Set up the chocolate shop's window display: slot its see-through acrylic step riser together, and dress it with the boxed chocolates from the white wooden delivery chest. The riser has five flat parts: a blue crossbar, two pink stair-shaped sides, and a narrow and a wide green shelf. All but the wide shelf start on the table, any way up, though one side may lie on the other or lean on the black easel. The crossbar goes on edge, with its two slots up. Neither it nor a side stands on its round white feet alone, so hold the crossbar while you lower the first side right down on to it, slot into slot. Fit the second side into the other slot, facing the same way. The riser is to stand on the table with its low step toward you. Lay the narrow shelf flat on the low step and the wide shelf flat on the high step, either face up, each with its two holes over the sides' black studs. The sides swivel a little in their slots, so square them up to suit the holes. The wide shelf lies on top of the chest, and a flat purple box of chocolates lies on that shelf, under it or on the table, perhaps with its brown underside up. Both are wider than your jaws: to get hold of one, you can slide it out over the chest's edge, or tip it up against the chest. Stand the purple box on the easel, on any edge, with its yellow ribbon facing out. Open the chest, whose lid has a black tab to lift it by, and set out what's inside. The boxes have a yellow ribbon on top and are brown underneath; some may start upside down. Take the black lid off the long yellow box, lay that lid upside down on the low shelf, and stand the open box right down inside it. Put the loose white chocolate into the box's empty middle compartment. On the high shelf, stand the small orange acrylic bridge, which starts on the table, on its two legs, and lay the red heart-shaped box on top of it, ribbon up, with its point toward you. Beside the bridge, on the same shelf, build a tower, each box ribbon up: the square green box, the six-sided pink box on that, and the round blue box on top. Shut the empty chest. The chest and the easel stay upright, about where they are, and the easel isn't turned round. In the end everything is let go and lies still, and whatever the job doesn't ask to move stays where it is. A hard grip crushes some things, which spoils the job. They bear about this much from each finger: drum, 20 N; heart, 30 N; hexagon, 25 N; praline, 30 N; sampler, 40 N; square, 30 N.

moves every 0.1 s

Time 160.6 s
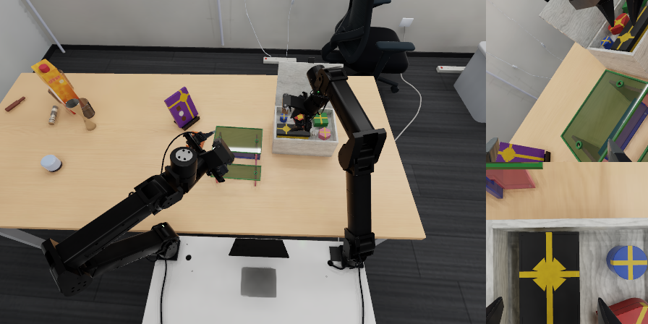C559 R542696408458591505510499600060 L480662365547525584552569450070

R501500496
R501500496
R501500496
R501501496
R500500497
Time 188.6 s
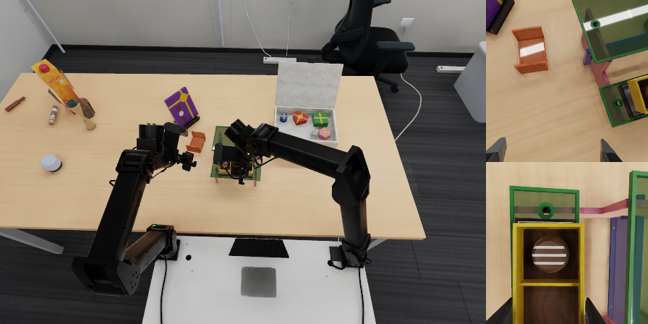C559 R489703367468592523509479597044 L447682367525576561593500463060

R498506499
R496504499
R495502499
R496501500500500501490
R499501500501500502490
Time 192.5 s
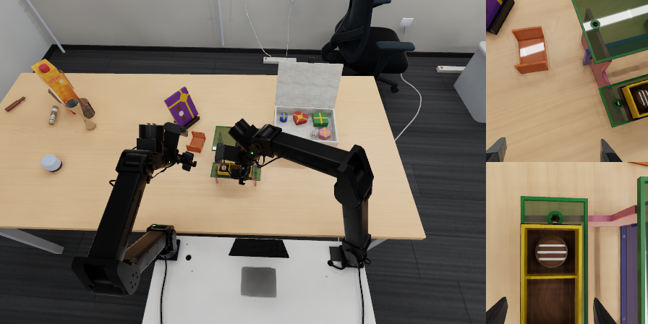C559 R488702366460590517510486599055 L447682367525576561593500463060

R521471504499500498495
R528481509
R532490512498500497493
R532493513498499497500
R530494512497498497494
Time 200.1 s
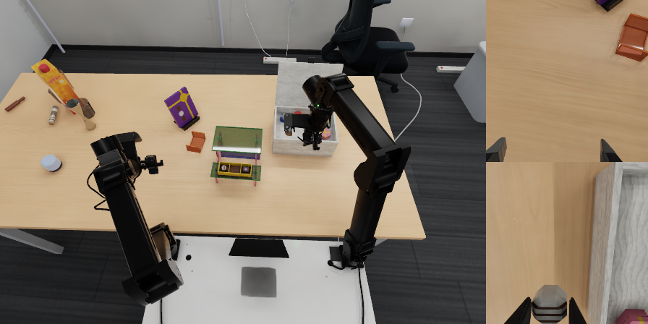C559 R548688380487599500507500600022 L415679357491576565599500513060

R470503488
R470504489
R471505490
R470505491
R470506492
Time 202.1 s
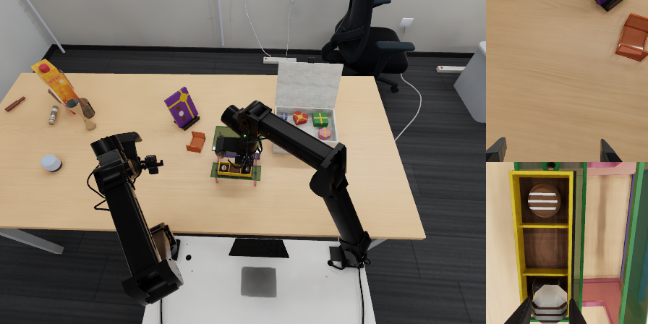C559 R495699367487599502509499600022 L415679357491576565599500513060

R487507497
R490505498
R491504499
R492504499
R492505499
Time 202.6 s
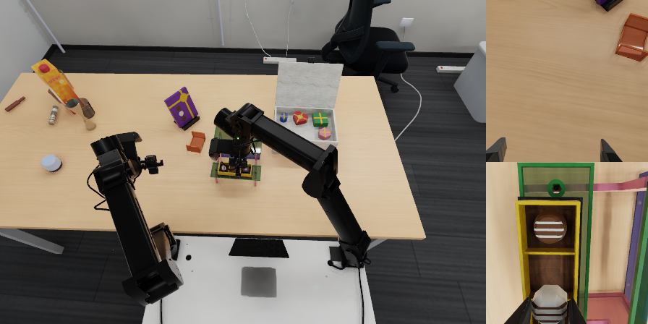C559 R490701367487599502509500600023 L415679357491576565599500513060

R492505499
R493505499
R496503499
R498502500
hold
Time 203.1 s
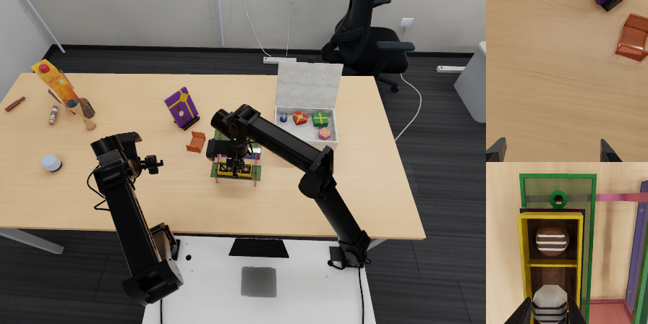C559 R488701367487599502509500600023 L415679357491576565599500513060

R499502500
R499502500
R499502500
R499502500
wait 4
R499502500
R499503500
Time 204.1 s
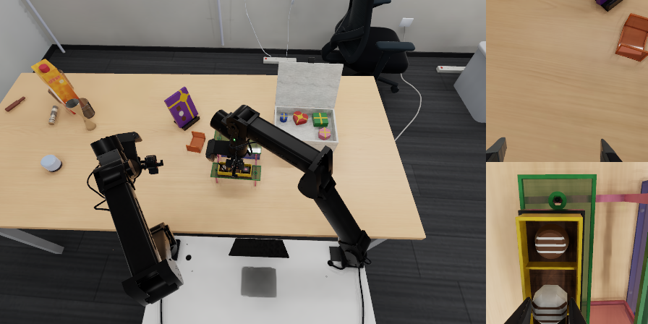C559 R488702366488599501510500600023 L415679357491576565599500513060

R499505500
R500506501
R500506501
R500506501
R500503501
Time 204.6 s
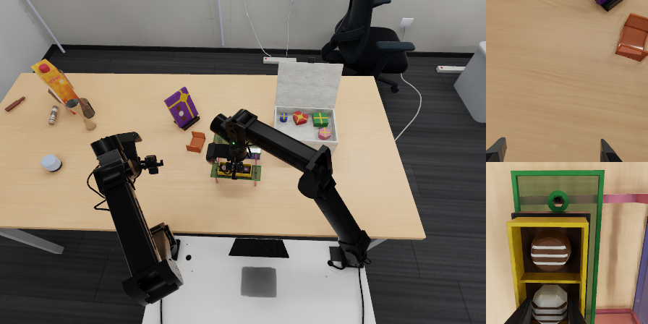C559 R488707366489599501510501600023 L415679357491576565599500513060

R500502502
R500503502
R500504502
R500500500
hold
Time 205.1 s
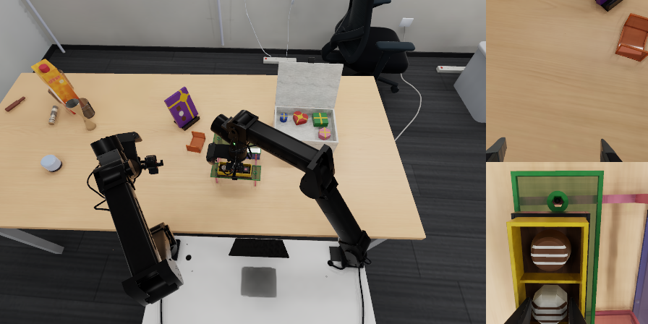C559 R488707366488599501510500600023 L415679357491576565599500513060

hold
hold
R500501500500500500514 L504505506500502500500
R500501500500500500505 L508511511500503500500
R500497500 L510516517501504500505
R500493500 L510517520502503501505
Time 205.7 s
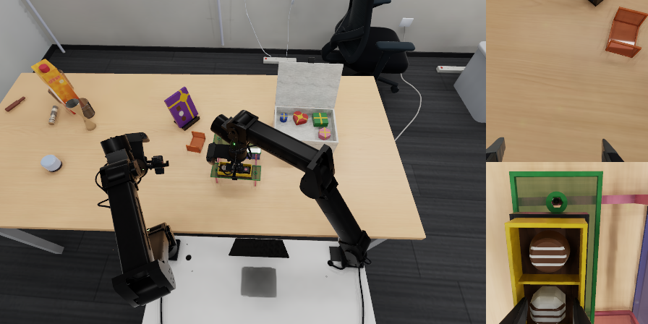C559 R488706366488599502510499600028 L420685361496576564600499506063

R503479500 L511517522503503501505
R505470499500499501500 L511516523503503501500
R509469500503496505507 L511516523503503501505
R511472503505494509507 L511516523503504501500
R508473508508492514513 L511516523504504501505
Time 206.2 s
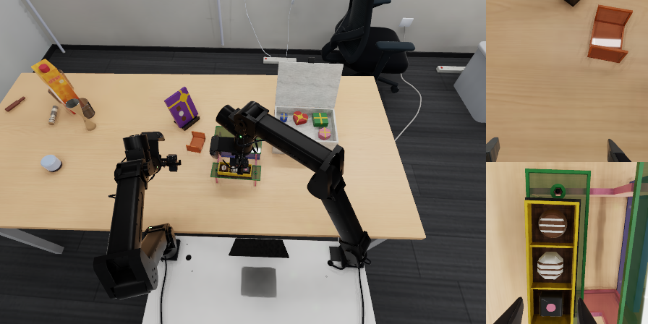C559 R491695367481598506506495600036 L427695370502576565600499498070

R504475510510490518509 L512515523504504501500
R503478510511489519514 L512515523504504501505
R502478510512489519510 L512515523503503501500
R501477510512489520513 L512516523503503500500
R501477510512489520509 L512516523504504500500
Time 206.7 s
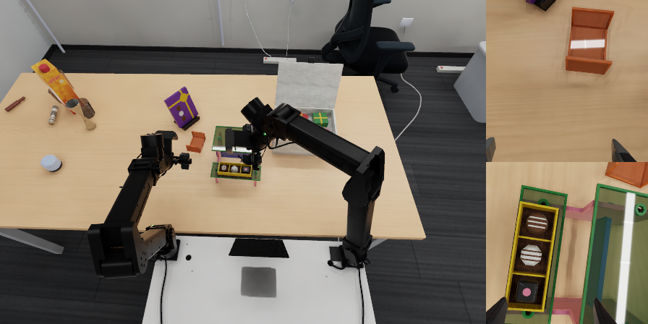C559 R496687371455588517496479598057 L434705379508574566599499489075

R502477510512489519513 L512515523504504501500
R502476510513489519510 L512515524504504501500
R503475509513488519513 L512515524504504501500
R503476509512488519509 L512515523504504501500
R500482505508492513505 L508508516503503500500
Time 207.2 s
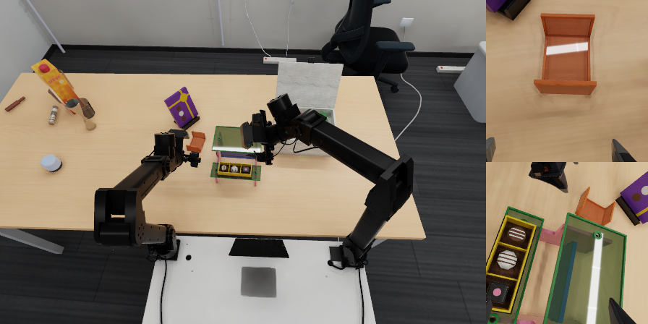C559 R499679375432569523490461591076 L440714388514573567598499481075

R500481505509492514500 L506506514503502500500
R502480504510491515500 L507506514503502501500
R502482505508492512500 L506504512503502501500
R501482504508493511500 L502499507
R501485502507493511500 L499496505
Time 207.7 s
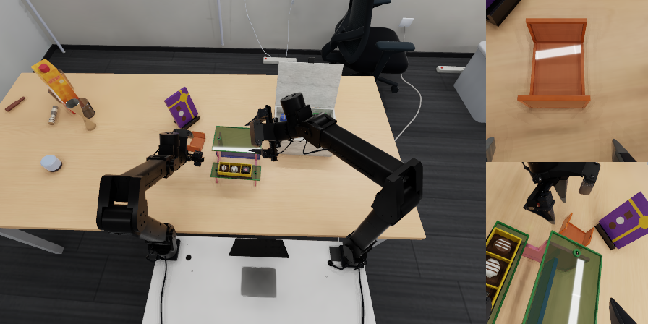C559 R501674377419555523490449586076 L443717391515572568598500478075

R502485503507493511500 L499496504
R501485503507494510500 L499497503
R500488501505495507500 L499497503
R500488501504495506500 L499497503
R501488501505495507500 L499497502
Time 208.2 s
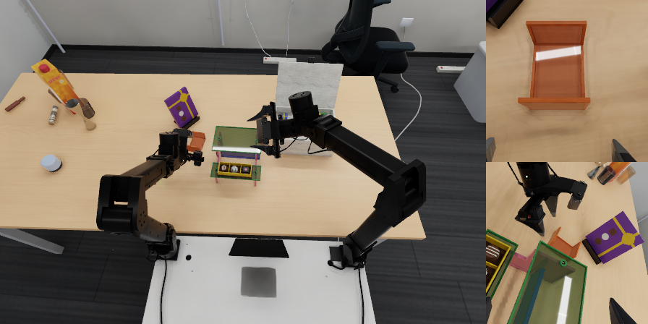C559 R502670378413545521490443581076 L443717392515572568598500478075

R502488502506495508500 L500498502
R501489501505496507500 L500498501
R500491500503497504500
R499493499502497503500
R499494499502498502500
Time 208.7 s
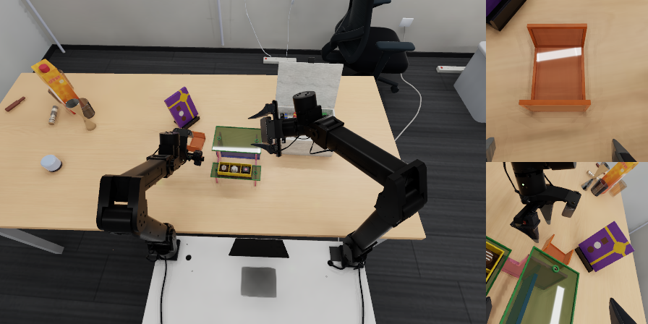C559 R503669379410539520491440579076 L443716392515571568598500478075

R499494499502498502500
R499495499
R500495499
R500496500
R500498500
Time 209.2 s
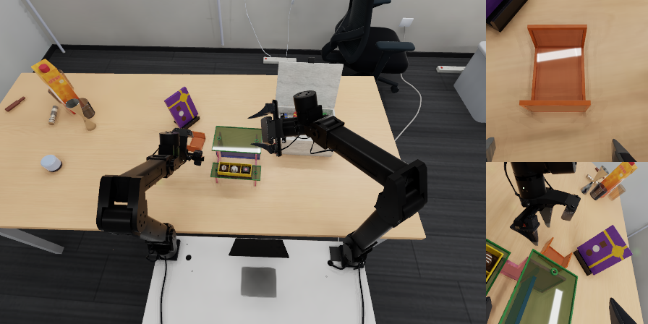C559 R502668379409538519491438578076 L443716392515571569598500478075

hold
hold
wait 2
L501506507
L502511513
L503515518
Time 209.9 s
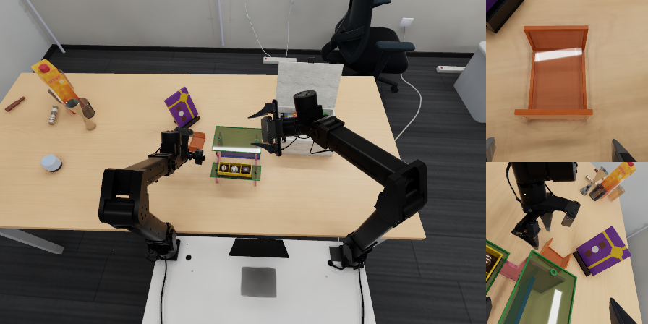C559 R502668379409538519491438578076 L443719395515572568598501478075

L504515520
L503511517
L502508513
R501498501500500501500 L501504507501500499460
R502497501501499502500 L501503503500500499460
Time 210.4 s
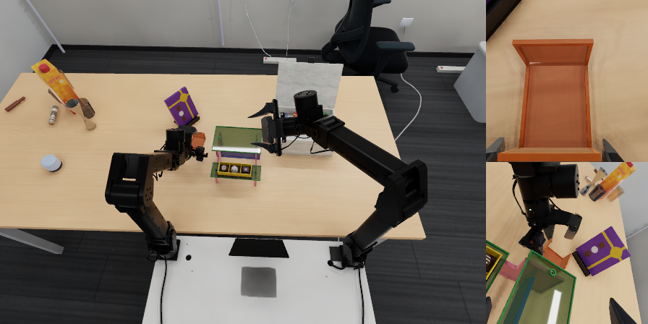C559 R503667379409537519491438578076 L445723401515571568597501478059

R507492503504496507500 L500502501500500499460
R512489504507494511500 L500502501500499500460
R515486505509492514500 L500502500500500500460
R516483505510491516500 L500502500500500500460
R516481505511490516500 L500494500
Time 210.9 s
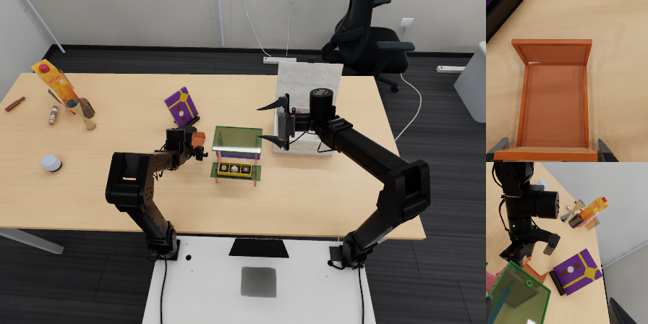C559 R509660382402515513497426568076 L445723401515571569598501478056

R516482506510490516500 L500485499499500499490
R509486505508492514500 L504474498499499494490
R503488504506493512500 L508464498499499489490
R491492503503496508500 L513466495498499483490
R484497502500499504500 L516471493498499480490
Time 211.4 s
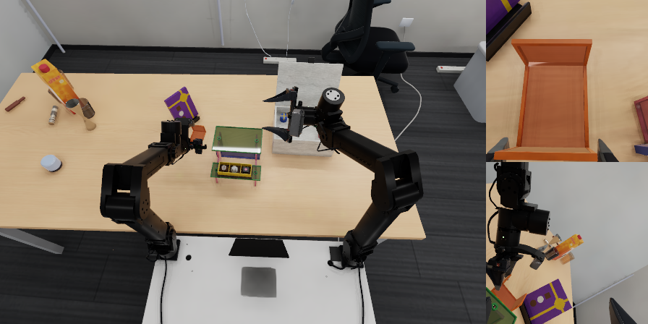C559 R511654383400496502504418557076 L447711400524570567597486480056

R487501502 L518474492497498478490
R494501504 L518472493497498477490
R499502506 L518470494498499477490
R499503506 L518471494498499477490
R499503505 L519471494497499477490
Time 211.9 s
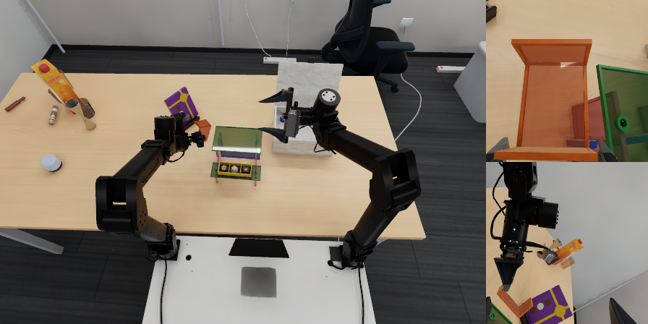C559 R509653383400495501505418557076 L455700397544562565587454486056

R499503505 L519470494496500478490
R499502504 L518470493495501478490
R500502502 L518472492493502478490
L519472492492503479490
L520472492492503479490
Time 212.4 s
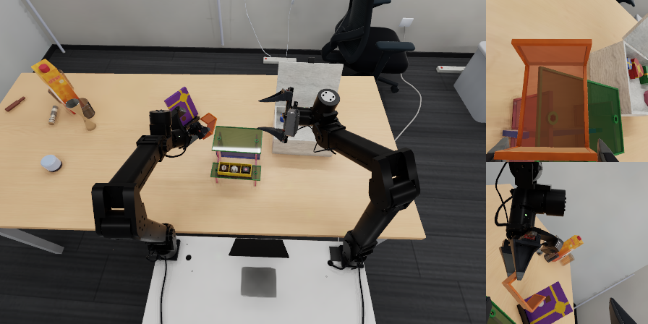C559 R509654384400495503506419558076 L462688394562552559568427493056

L519472491492503479490
L518472491492503479490
L519471491491504479490
L519471492490505480490
L520471491489507481490
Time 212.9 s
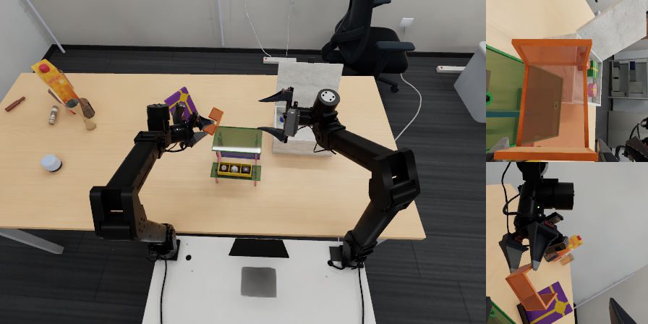C559 R509654384400495503506419558076 L470677391577539550543410504056

L520473490488508482490
L519475489487508483490
L519475489486508483490
L519475489486509483490
L519475489486509483490
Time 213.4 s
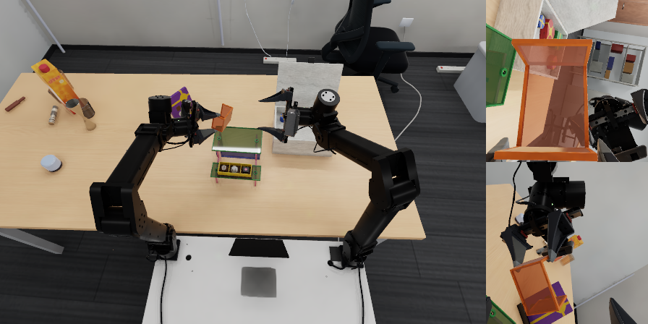C559 R509654384400495503506419559076 L478667387590528534521405522056

L519475490486510485490
L519475490486511486490
L518477489485512488490
L517479489485512489490
L512485490490509492490
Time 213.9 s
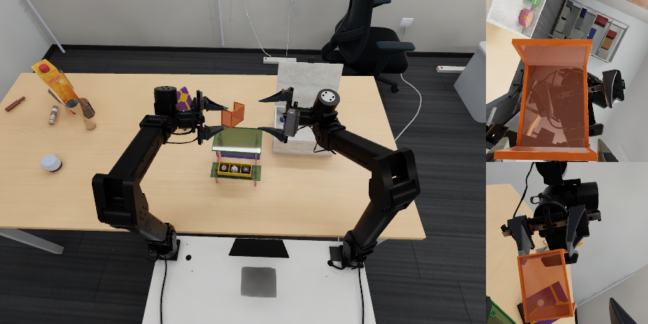C559 R509654384400495503506419559076 L485658384597517517509410542056

L510487491491508493490
L509486492492508494490
L509486492492508494490
L508488492494507495490
L505492494497505496490
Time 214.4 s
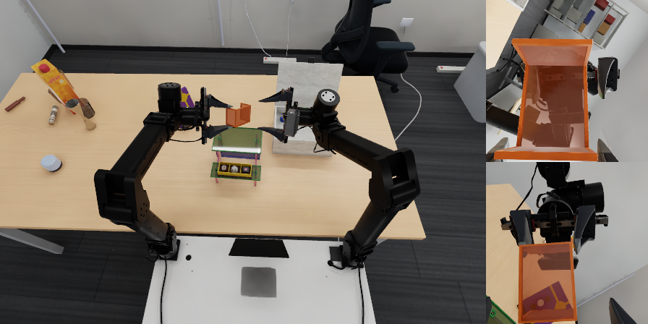C559 R509654384400495503506419559076 L489654383599511507506415553056

L504492495497505496490
L505491495496505496490
L506492494495506496490
L506491493495506496490
L504493494497505497490
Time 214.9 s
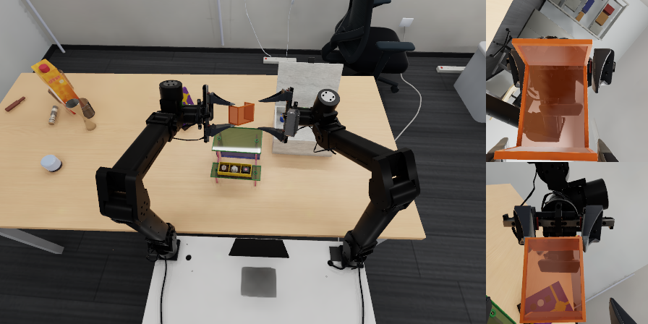C559 R509654384400495503506419559076 L491651382600507502505419558056

L503496495499503498490
L501498496
L501498497
L500498497
L500498496
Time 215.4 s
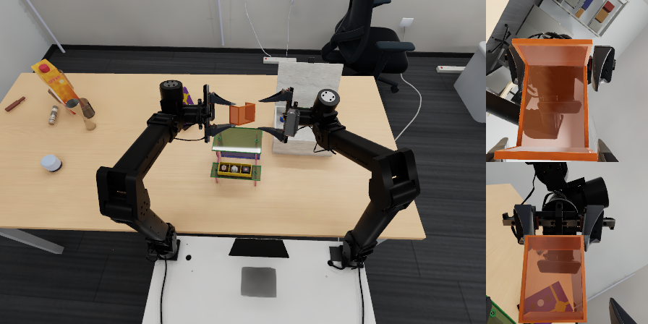C559 R509654384400495503506419559076 L491651381600506501504419559056

L500498497
L500499498
L500499498
hold
hold
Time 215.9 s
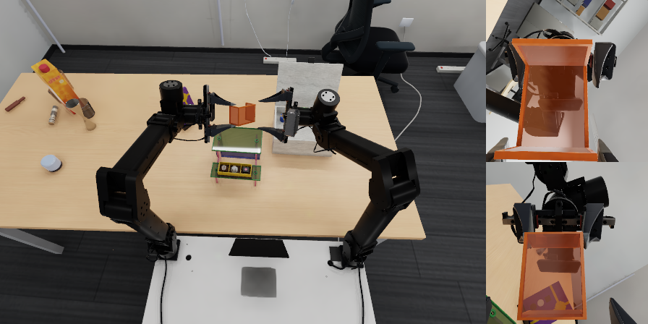C559 R509654384400495503506419559076 L491651381600506500505419559056

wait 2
R491499500
R482498499501499500500
R475498499
R475497499
R480498500
